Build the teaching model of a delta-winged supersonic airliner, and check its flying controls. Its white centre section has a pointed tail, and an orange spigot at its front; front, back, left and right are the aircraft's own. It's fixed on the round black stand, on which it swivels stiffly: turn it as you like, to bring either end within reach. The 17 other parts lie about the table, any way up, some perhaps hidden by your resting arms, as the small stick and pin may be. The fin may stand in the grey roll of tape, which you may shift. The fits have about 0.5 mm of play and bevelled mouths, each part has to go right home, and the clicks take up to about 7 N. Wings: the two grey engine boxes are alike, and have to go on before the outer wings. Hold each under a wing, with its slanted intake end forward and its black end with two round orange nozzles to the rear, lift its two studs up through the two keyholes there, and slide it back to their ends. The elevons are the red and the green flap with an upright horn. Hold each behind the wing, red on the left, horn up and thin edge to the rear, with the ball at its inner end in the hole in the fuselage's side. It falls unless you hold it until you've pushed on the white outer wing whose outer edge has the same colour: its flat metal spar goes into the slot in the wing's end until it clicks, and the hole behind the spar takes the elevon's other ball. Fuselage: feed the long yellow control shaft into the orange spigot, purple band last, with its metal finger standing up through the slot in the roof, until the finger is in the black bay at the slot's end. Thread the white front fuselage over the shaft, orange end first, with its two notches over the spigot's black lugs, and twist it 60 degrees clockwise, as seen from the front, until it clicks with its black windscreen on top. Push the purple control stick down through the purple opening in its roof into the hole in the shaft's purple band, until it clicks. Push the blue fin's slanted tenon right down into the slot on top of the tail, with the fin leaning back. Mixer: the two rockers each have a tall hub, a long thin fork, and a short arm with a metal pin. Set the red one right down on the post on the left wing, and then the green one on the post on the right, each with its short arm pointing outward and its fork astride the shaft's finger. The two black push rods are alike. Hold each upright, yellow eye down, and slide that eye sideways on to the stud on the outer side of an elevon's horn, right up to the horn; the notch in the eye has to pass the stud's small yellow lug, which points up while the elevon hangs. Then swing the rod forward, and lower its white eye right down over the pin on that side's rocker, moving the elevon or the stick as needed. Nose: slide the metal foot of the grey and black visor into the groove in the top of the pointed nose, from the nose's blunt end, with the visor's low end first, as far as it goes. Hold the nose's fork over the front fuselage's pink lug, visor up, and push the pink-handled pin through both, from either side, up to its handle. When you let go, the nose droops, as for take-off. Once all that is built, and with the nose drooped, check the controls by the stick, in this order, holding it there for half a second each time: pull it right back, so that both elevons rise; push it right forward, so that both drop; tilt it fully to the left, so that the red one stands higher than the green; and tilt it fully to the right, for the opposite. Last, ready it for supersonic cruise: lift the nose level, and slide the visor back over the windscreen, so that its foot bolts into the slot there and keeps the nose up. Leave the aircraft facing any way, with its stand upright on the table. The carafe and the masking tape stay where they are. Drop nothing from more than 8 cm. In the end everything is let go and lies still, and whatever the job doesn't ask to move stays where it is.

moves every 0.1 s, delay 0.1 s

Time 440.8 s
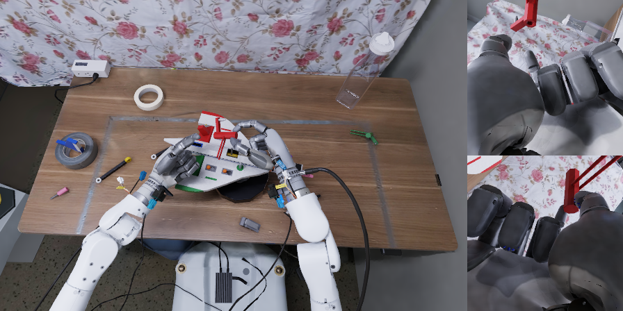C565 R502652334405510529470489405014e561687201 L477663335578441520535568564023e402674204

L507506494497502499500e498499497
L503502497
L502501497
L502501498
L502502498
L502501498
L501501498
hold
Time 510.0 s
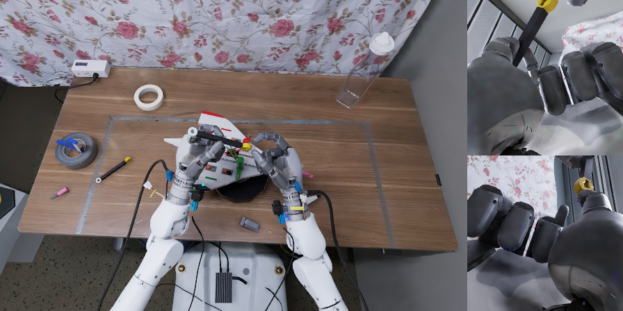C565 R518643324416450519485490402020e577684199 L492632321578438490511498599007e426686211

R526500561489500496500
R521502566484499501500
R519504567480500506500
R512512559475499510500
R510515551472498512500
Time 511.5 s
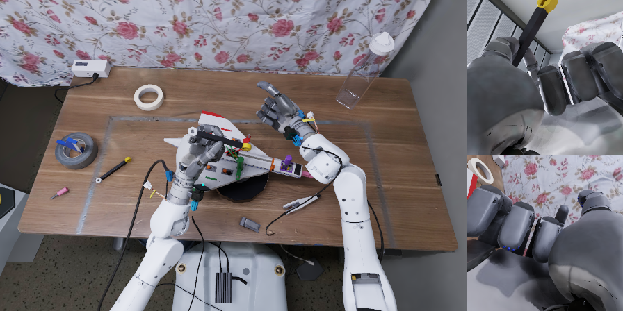C565 R520653376422460547509418444020e578678241 L492632321578438490511498599007e426686211

hold
hold
L499505507501499504495
L498510515502499508495
L494519528504498515495
L492525537505497521495
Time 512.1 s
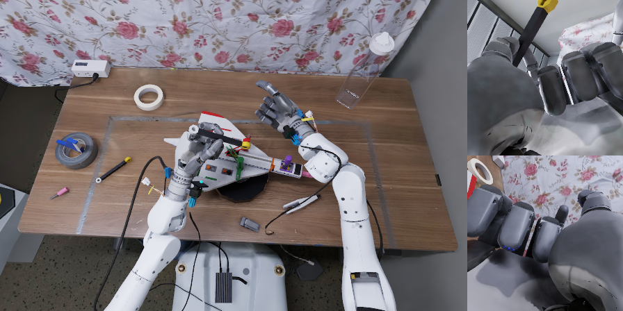C565 R520653376422460547508418444020e578678241 L493636326584447489510496599007e423684217

L488531549506496527495
L487535555507497530495
L484536560506498532495
L483535561505499532495
L482534560503500532495
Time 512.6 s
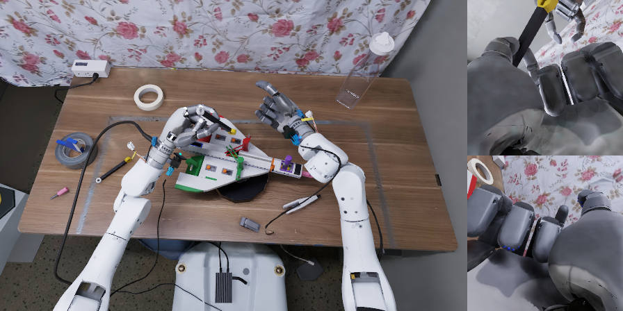C565 R520654376421460547508418444020e578678241 L488655351599498489511491599007e415676239

L484535559501501532495
L484531551499502529495
L485527545498502526495
L488525528498501519495
L491522514498501513495
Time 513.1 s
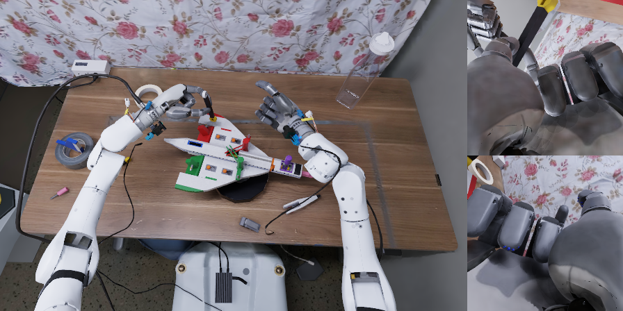C565 R520654376421460547508418444020e578678241 L482672373589544485517498599007e411663260

L495519500498501507495
L497514494
L499508494
L500505496
L500502499
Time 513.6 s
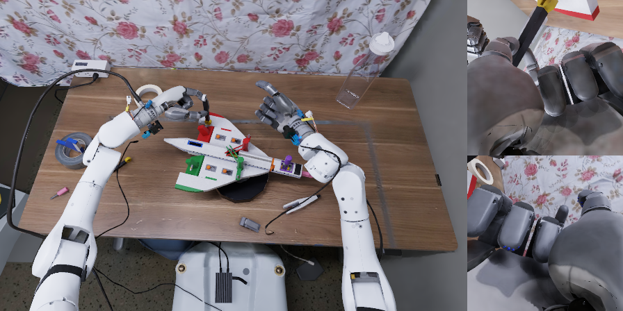C565 R520654376421460547508418444020e578678241 L480678372586549484518501598007e411661262

hold
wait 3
L499501499500499500495
L497502498501497499495
L497502496
L498502495
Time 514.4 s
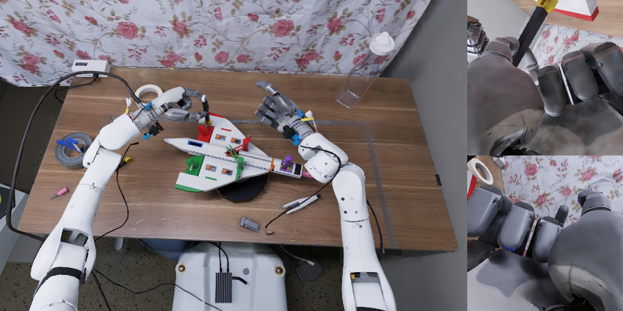C565 R520654376421460547508418444020e578678241 L480678371587548486516500599007e410662260

L499500496
L499500496
L499501496
L499501496
L498501494
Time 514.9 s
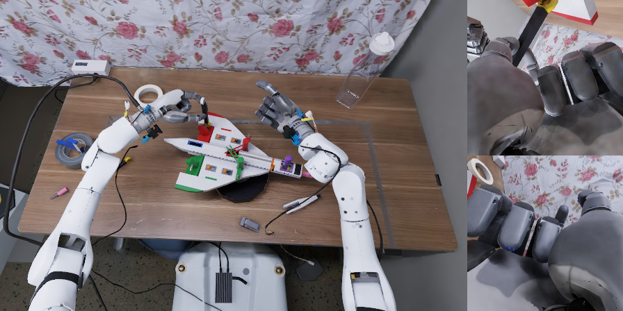C565 R520654376421460547508418444020e578678241 L479678370587548487515500599007e408663257

L498501493
L498501493
L499501493
L499501494
L499501495
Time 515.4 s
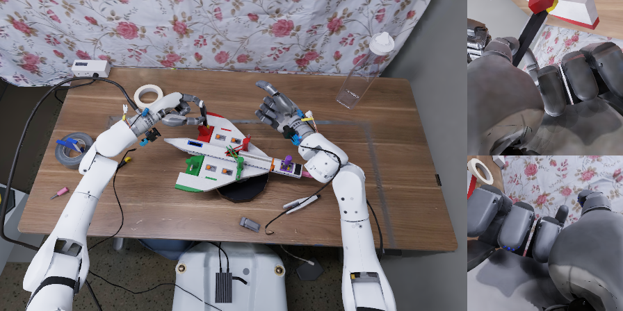C565 R520654376421460547508418444020e578678241 L478678367587548487515500599007e407663255

L499501497
hold
hold
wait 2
L502501499499501503495
L503500499498501506495
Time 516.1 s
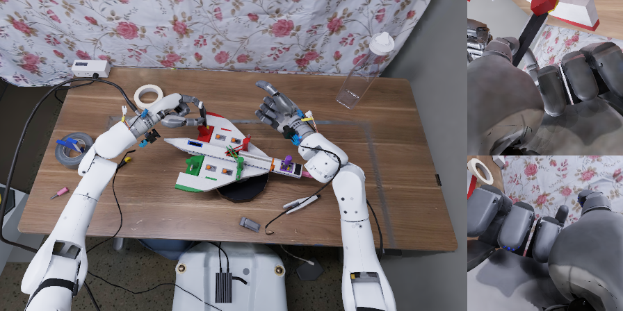C565 R520654376421460547508418444020e578678241 L478678366586549487515500599007e405663254

L505500498500501509495
L506500498502501510495
L507501498502501509495
L507501498502501509495
L507501498502500510495
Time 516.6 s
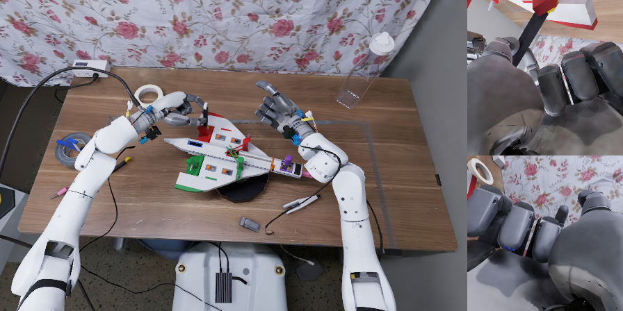C565 R520654376421460547508418444020e578678241 L480678366578562487516501599007e402661254

L507501498502500510495
L507501497502501510495
L507501498503501510495
L507501498503501510495
L507501498502500510495
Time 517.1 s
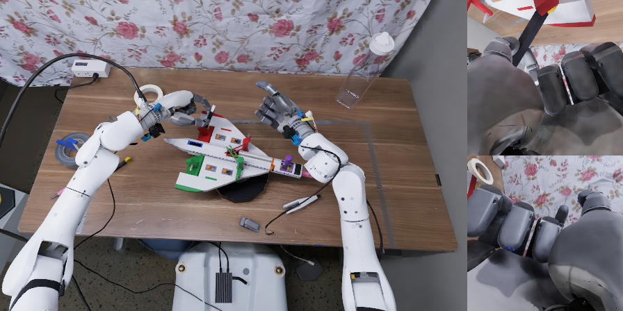C565 R520654376421460547508418444020e578678241 L483679365566575490516499599007e400658254

L506502498502500510495
L506502498502501509495
L506502498502501509495
L505503498502500510495
L505504498502500509495
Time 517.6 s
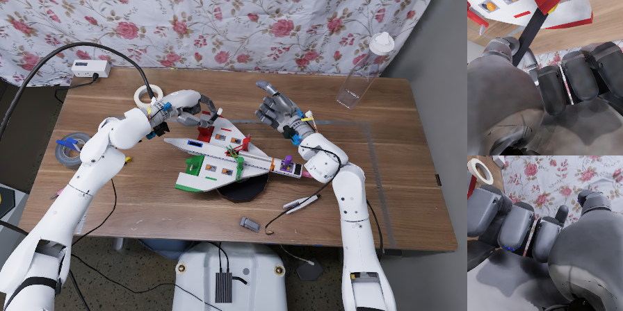C565 R520654376421460547508418444020e578678241 L486680364553585494516498599007e399657255

L506504498502500507495
L506506498501501504495
L507507498
L508508498500500501495
L509509497
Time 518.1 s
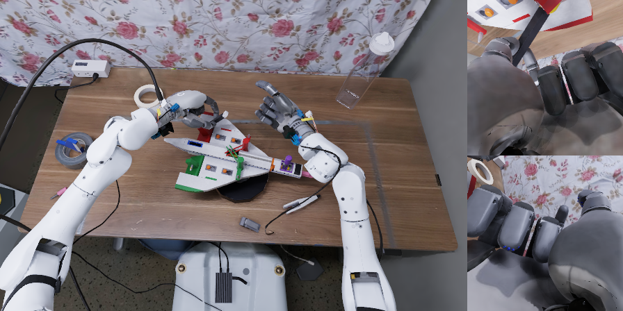C565 R519654376421460547508418444020e578678241 L488682364547588496516496599007e399656256

L509510496
L509510496
L510510496
L510509496
L511508495
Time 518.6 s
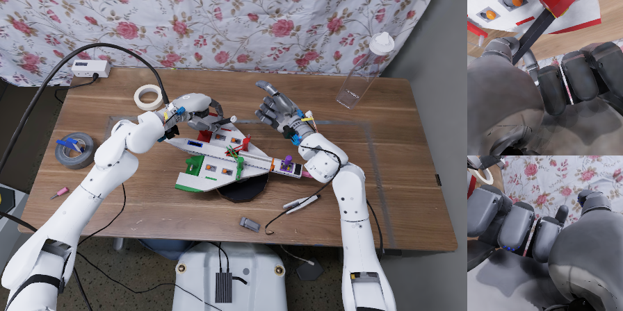C565 R519654376421460547508418444020e578678241 L491684364547588496516496599007e401658256

L511507496499501499495
L512506495
L511507495499501498495
L510507496
L510508496
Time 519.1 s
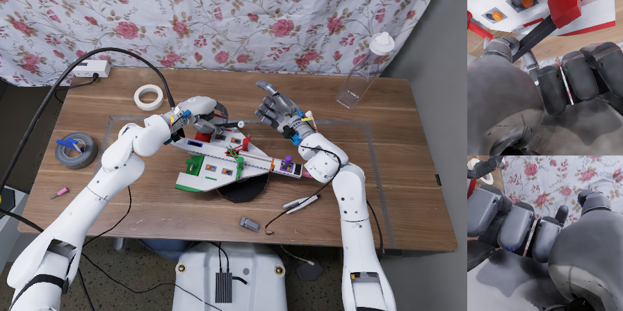C565 R519654376421460547508418444020e578678241 L495686363548587496516496599007e402659256

L507506497
L506506497500500504495
L506507497501500507495
L508504496501501505495
L509504496501501504495
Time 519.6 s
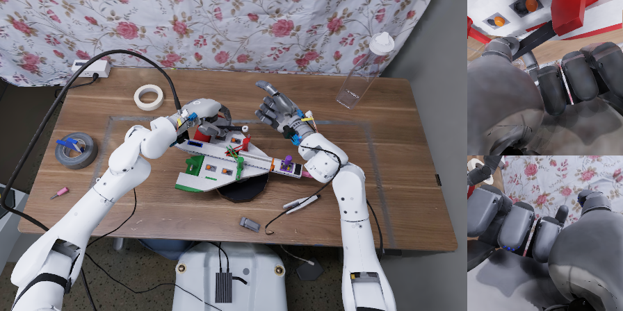C565 R519654376421460547508418444020e578678241 L497689362543590497516495599007e404660257

L509504496501501505495
L508503496500501504495
L506501497
L504500498
L503500498
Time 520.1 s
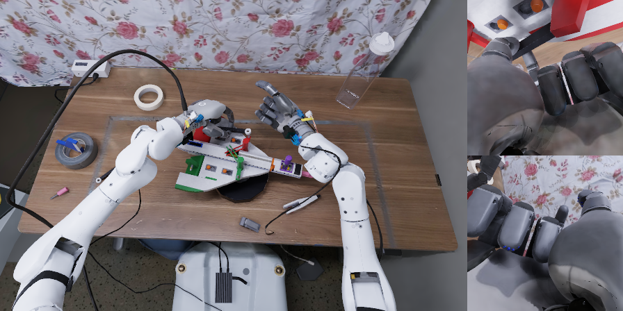C565 R519654376421460547508418444020e578678241 L499690362538592498516495599007e404659258

L503500498
L502500499
L502500499
hold
hold
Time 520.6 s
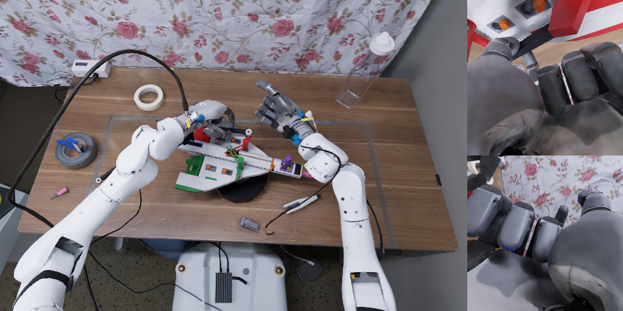C565 R519654376421460547508418444020e578678241 L500690361538592498516496599007e405659258

hold
hold
L500500500501500501495
L501500499502500503495
L501501499502500504495
L501501499502500504495
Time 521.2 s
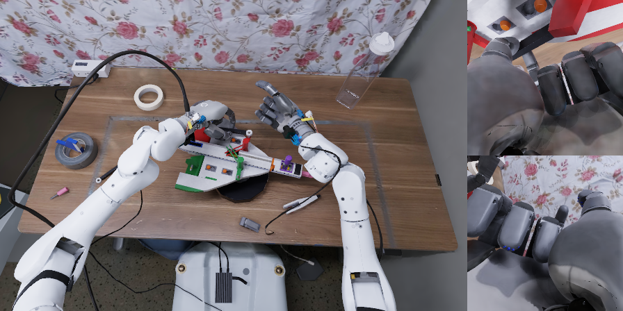C565 R519654376421460547508418444020e578678241 L500690361535594499517494598007e405659258

L500501499501500505495
L500501500501500505495
L500502500501500505495
L499502501502500504495
L499503501502500505495
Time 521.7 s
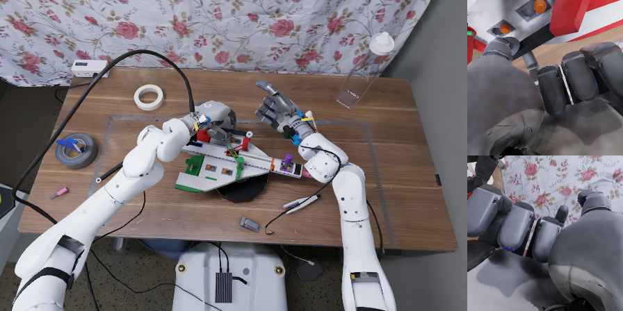C565 R519654376421460547508418444020e578678241 L500691361528596501517494598007e405658260

L499504501501500506495
L499505500501500507495
L499505500502499507495
L500505499502500507495
L501506499501500506495
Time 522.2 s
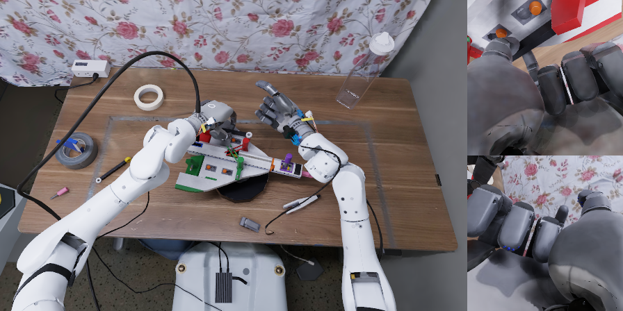C565 R519654376421460547508418444020e578678241 L500692361517598505518492598007e406657261

L500504499500500504495
L500502499
hold
L499502500
L499502500
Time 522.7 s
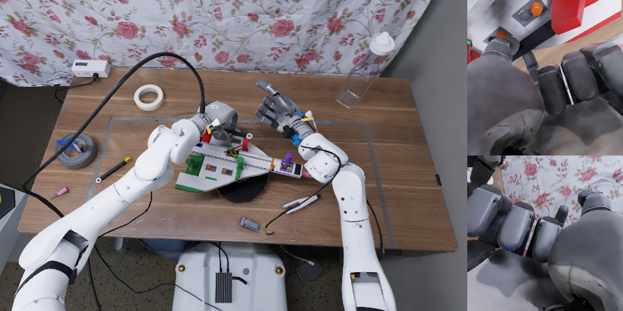C565 R519654376421460547508418444020e578678241 L500693361514599505518492598007e407657262

L499502500
L499502500
hold
L499502500500500500526
L499502500500500500526
L499501500500500500518
L498499502
L498498502
L499499502
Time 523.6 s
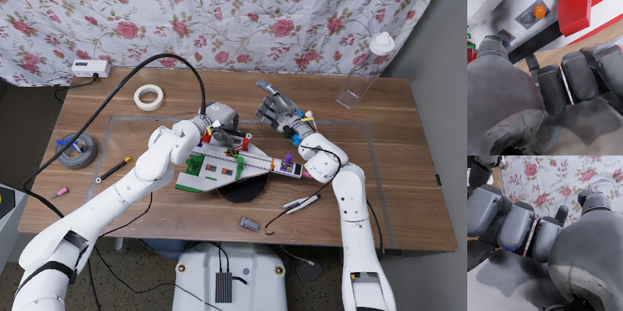C565 R519654376421460547508418444020e578678241 L500694360513599505519493598028e407657262

hold
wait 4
R507503496
R514507493
R524513488
R529516485
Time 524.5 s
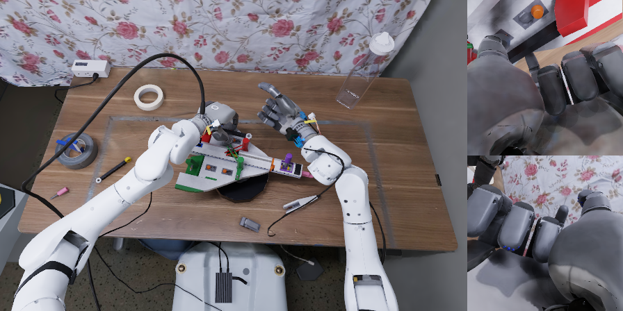C565 R523655373421459547509418443020e581678237 L500694361514599505518493598028e407657262

R539513486505502495500
R546508487511505492500
R557503487516508487500
R562502484519509483500
R566500483520508480500
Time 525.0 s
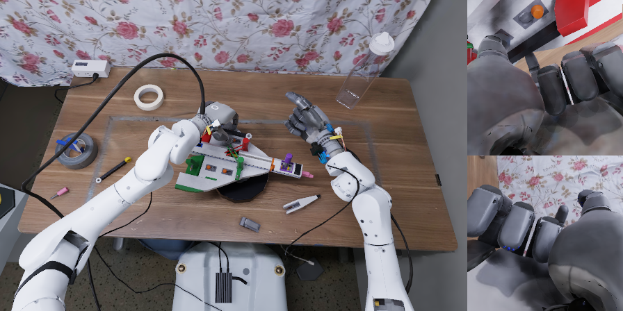C565 R547656367419464545489433426020e591677224 L500694361514599505518493598028e407657262

R564500482518507478500
R557501484515506478500
R550501485512505480500
R540501488509504483500
R533501490507504486500
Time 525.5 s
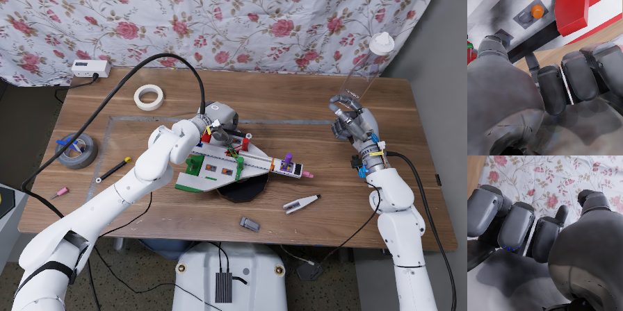C565 R572654359413483546463464415020e601672212 L500694361514599505518493598028e407657262

R523500493504502490500
R516501495503501493500
R509500497502501496500
R504501499
hold
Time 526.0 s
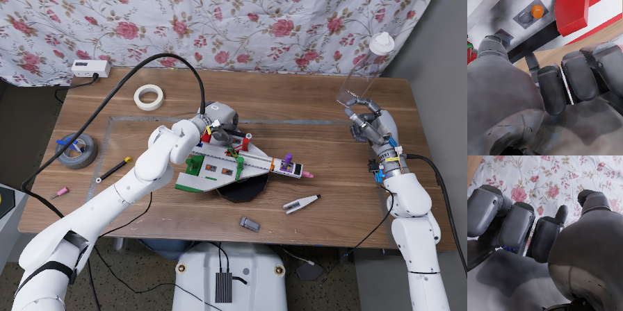C565 R579654357412489547457472414020e603670210 L500694361514599505518493598028e407657262

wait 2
L499492499
L498485499
L497478499
L497473500
L497477500
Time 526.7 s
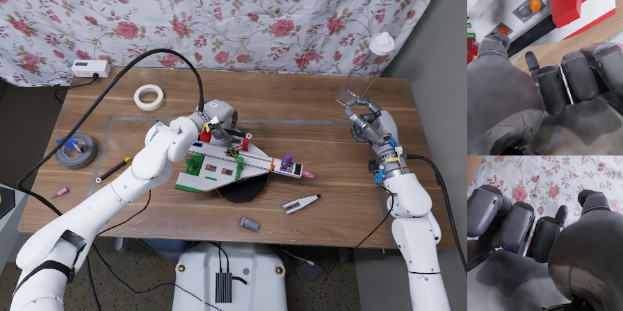C565 R579654357412490547457472414020e603670210 L499688360513599504518493598028e406656263

L498482500
L499491500
L500496500
hold
hold
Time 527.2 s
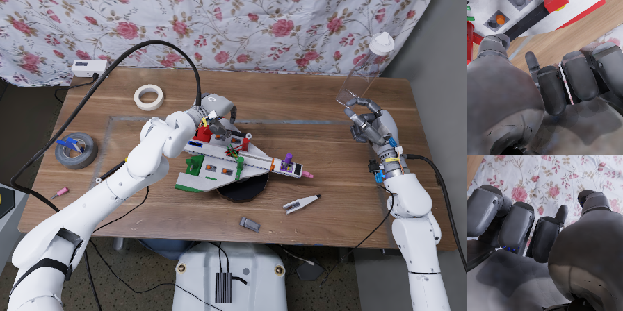C565 R579654357412490547457472414020e603670210 L498683360514599505518492598028e403654262

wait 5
L494499503503500501500e496500497
L478496509510500502500e485498487
L462492512517502504500e472496475
L455492507520504506500e467493468
L462493500518505507500e470491469
L476497495511504505500e480493478
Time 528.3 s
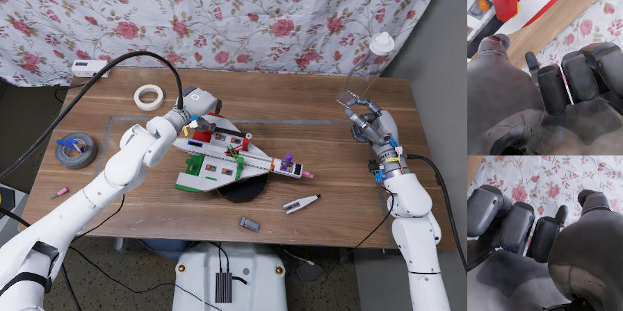C565 R579654357412490547457472414020e603670210 L483678365508594532524467591028e395652255

L491501495504502502500e491497489
L498502498
L500502499
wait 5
L494503502501499500500e499501496
L477509507504497499500e495504486
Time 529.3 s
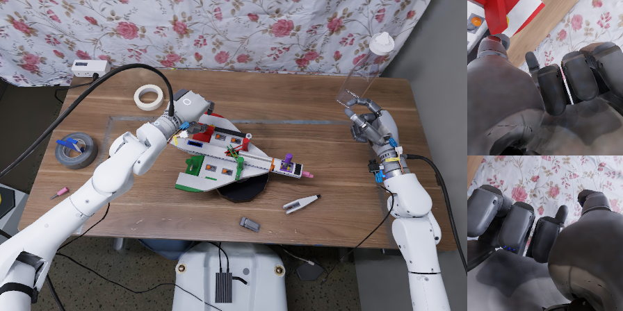C565 R579654357412490547457472414020e603670210 L481678364507593536526463589028e390650248

L453517510507494499500e490505472
L431527509508491500500e486505461
L420531502509491501500e484502456
L419531494509492503500e484497456
L427527488508495505500e486493460
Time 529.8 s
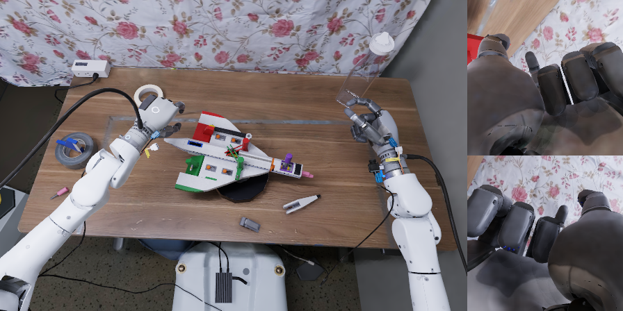C565 R579654357412490547457472414020e603670210 L451686368503585553517447583028e385651235

L443521486506497505500e489492469
L463514489504498503500e493494480
L483508494e497497491
L495504498
hold
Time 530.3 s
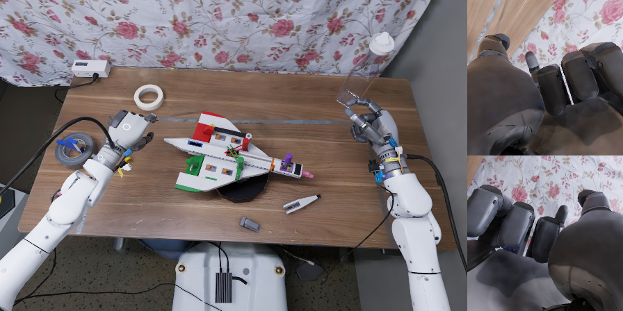C565 R579654357412490547457472414021e603670210 L436691364498581558517443580028e381649225

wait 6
L497501500499499499500e500500499
L489504498497495495500e500500496
L477510495494490489500e499501490
L465518491490486485500e499502485
L456524487488483483500e499502481
